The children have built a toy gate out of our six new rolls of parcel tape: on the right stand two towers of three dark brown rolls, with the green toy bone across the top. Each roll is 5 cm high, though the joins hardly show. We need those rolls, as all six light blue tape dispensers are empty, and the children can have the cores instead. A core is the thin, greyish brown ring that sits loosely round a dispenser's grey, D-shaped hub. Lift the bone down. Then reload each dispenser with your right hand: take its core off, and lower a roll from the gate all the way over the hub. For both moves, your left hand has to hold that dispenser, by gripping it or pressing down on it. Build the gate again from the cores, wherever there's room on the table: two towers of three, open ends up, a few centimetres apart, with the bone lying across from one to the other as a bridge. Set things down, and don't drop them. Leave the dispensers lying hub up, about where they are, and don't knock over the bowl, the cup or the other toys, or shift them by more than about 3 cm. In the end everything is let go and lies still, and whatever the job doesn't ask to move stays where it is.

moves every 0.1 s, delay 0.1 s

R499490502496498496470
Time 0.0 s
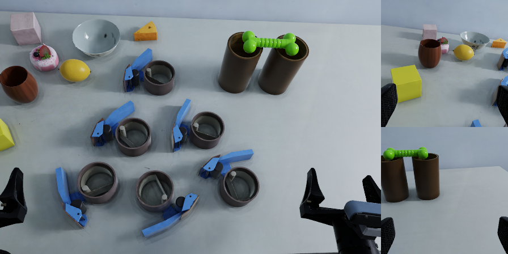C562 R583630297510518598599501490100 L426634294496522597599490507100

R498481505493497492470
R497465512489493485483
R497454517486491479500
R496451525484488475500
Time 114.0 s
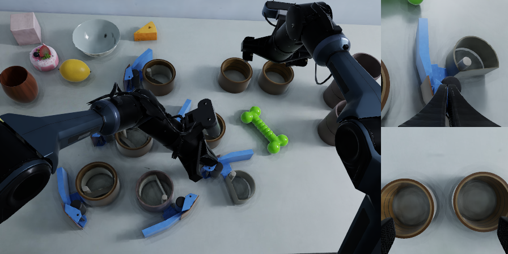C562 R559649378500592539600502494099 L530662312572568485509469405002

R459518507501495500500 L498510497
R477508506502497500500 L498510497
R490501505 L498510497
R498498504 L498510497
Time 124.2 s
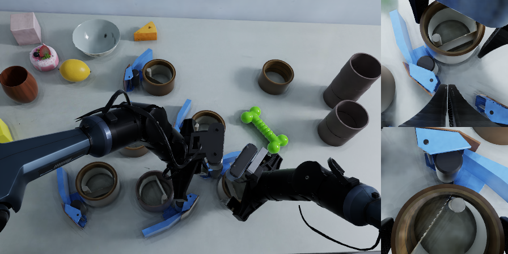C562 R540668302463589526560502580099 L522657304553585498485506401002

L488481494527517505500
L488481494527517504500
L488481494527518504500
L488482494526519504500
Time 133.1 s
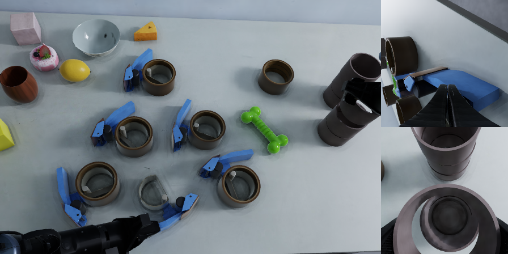C562 R612638344512588546594504466081 L499666277576559528445581479002

R505495502 L489515494497500507500
R505495502 L489515495497500507500
R504496502 L490515495497501507500
R503498501 L490515495497500507500
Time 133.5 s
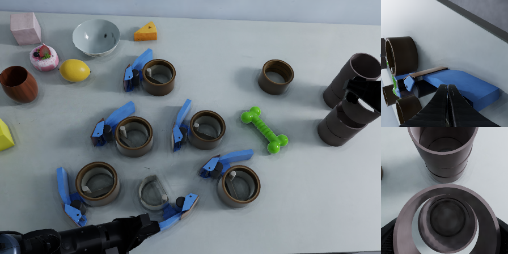C562 R613637344514588546594504465081 L499666277576559528445581479002

R502499500 L489515495497500507500
L489515494497500507500
L489515495497500507500
L489515495497500507500
L490515495497500507500
R500506501 L489515495497500507500
R500510502 L489514495497500507500
R500515502 L489514495497500507500
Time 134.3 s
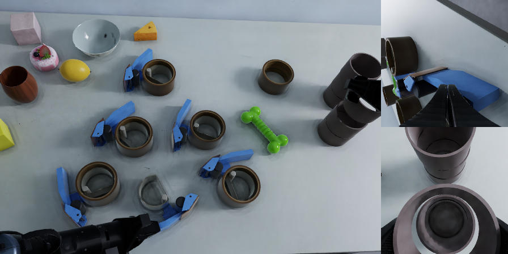C562 R613637345514588546594503465081 L499666277576559528445581479002

R499518501 L489515494497500507500
R499519500 L489515494497500507500
R499519500 L489515494497501507500
R499513500 L490515495497501507500
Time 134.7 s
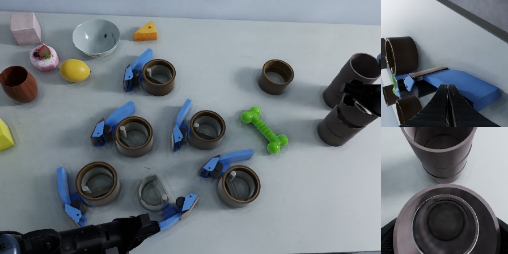C562 R613642345514588546594503465081 L499666277576559528445581479002

R499508500 L490515495497500507500
R499504499 L490515494497500507500
R498503499 L489515494497500507500
R498504499 L489515494497500507500
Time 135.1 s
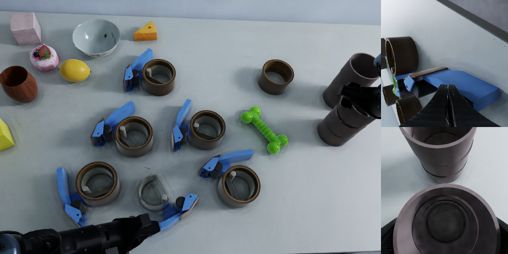C562 R613644345514588546594503465081 L499666277576559528445581479002

R499502499 L489515495497500507500
R499501500 L490514495497500507500
L490514495497500507500
L489515494497500507500
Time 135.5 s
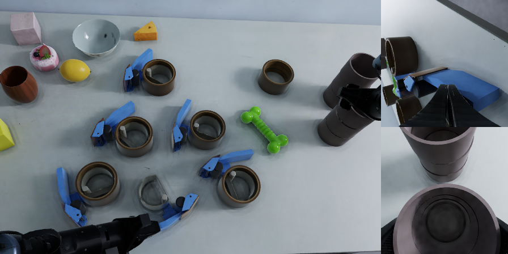C562 R613645345514588546594503465081 L499666277576559528445581479002

R499500500500500501519 L489515494497500507500
R499500500500500501519 L489515495497500507500
R499500500500499500513 L490515495497500507500
L490515495497500507500
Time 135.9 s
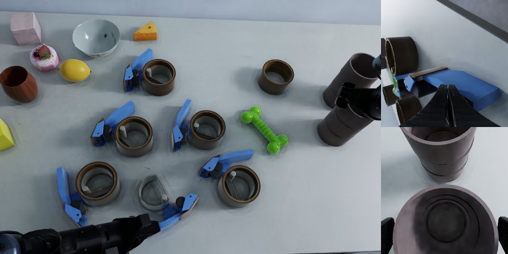C562 R613645345514587546594503465098 L499666277576559528445581479002

L489515494497500507500
L489515494497500507500
R500486499 L489515494497500507500
R501473499 L490515495497500507500
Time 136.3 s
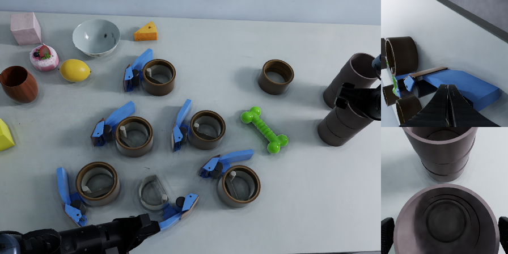C562 R613645345514588546594503465099 L499666277576559528445581479002

R497457503 L490514495497500507500
R494446506500498500500 L489515495497500507500
R476461522499493500500 L489515494497500507500
R458480536498489500500 L489515494497500507500
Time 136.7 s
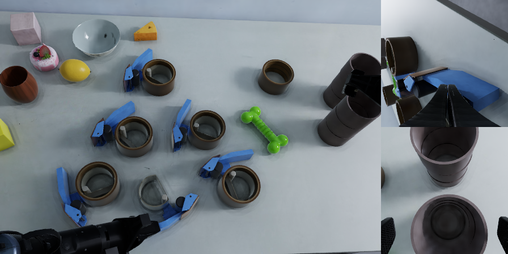C562 R612633347513588547594504467099 L499666277576559528445581479002

R447504546497486500500 L489515495497500507500
R445519549496485500500 L490515495497500507500
R449532547497486500500 L490515495497500507500
R452539546498487499500 L489515494497500507500
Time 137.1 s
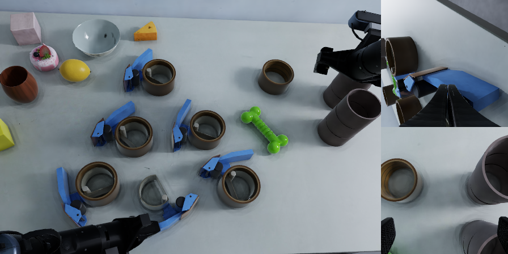C562 R595634361505589546598504482099 L499666277576559528445581479002

R455543544499488499500 L489514494497500507500
R456544544500488499500 L489515494497500507500
R465535537500490499500 L490515495497500507500
R473526530501492499500 L490515495497500507500
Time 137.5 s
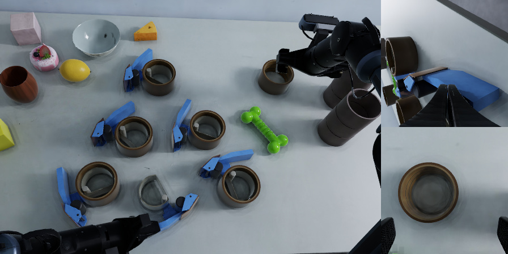C562 R580650374499591542600503496099 L499666277576559528445581479002

R484512518501495500500 L489515494497500507500
R492502511 L489515495497500507500
R496496506 L489515495497500507500
R498495505 L490514495497500507500
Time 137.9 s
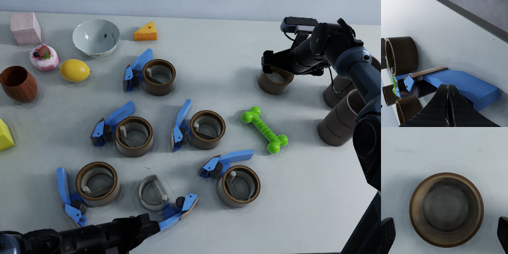C562 R575656379497591542600503501099 L499666277576559528445581479002

R498496504 L490514495497500507500
R498496503 L489515494497500507500
R498498502 L489515494497500507500
R498499501 L489515495497500507500
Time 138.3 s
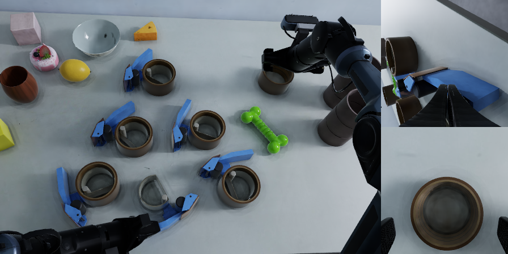C562 R575655380497590543600503501099 L499666277576559528445581479002

L490515495497500507500
L490515495497500507500
L489515495497500507500
L489515494497500507500
R501510503 L489515494497500507500
R502519507 L489515495497500507500
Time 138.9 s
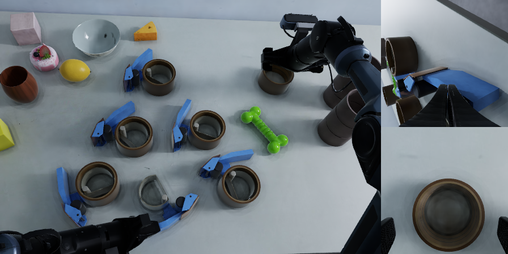C562 R575655380497590543600503502099 L499666277576559528445581479002

R502525508 L490514495497500507500
R502526507 L490514495497500507500
R502524505 L489515494497500507500
R502524502 L489515494497500507500
